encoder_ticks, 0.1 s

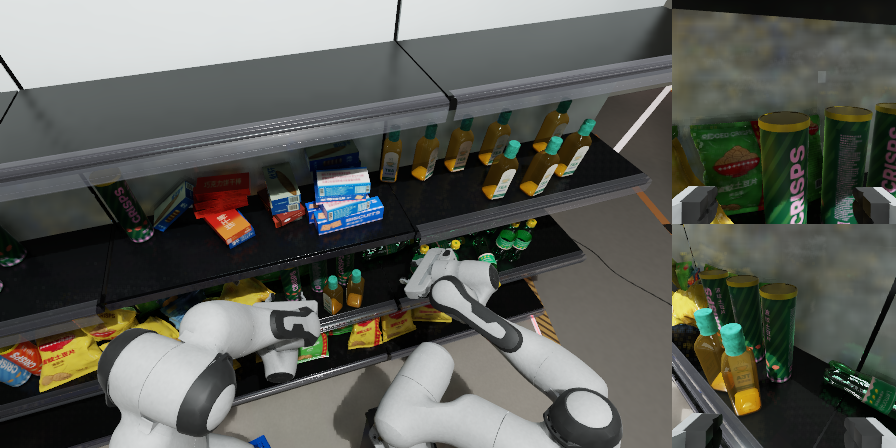R joints 36 -69 -93 -159 -33 153 -19, 377 -417 234, 62 54 -58, 65 -76 -2, 66. L joints -24 -2 -15 -157 148 124 -121, 411 -7 219, 95 -22 -22, -23 -97 -2, 77. Camera -205 -1 1248, 63 -18 -75, -28 -96 -1
2463,1260,985,234,1670,3784,1833,66,1770,2026,1875,258,3728,3464,672,77

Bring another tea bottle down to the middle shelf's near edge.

2446,1234,992,288,1674,3722,1808,66,1762,1942,1870,219,3703,3526,669,78
